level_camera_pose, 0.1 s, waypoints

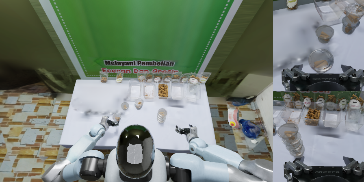R 329 1213 415, -5 72 69, 100 0 7, 97. L -217 1342 518, 25 76 60, 92 1 -40, 97. Camera 1441, -2 86 51, 100 2 0
R582803354495572569600500507097 L446836380525576560592501460097

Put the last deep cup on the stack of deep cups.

R582803354496572570600500507098 L449845387525576559592500461088
